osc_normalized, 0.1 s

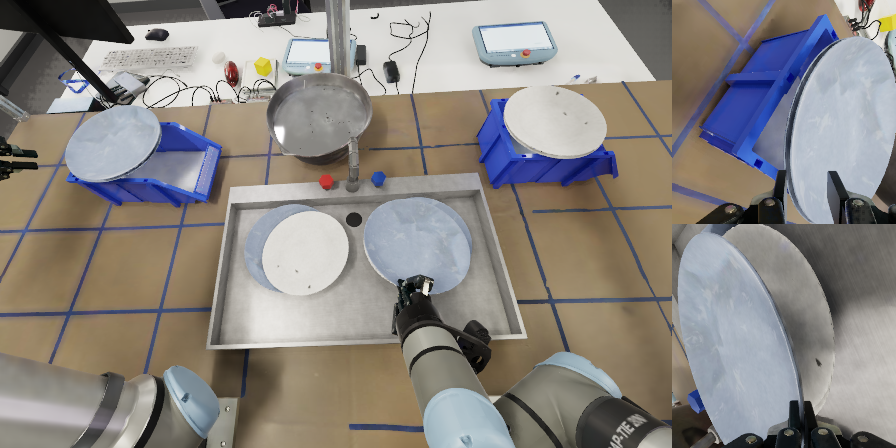R 333 -118 131, 66 0 -75, -70 38 -61, 5. L 626 713 229, 43 -54 -72, 44 -57 69, 31. Camera 227 -10 687, 41 4 -91, -2 -100 -6

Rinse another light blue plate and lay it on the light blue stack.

[0.010, 0.000, 0.004, 0.000, 0.000, 0.000, 0.99, 0.000, 0.000, 0.000, 0.000, 0.000, 0.000, 0.29]
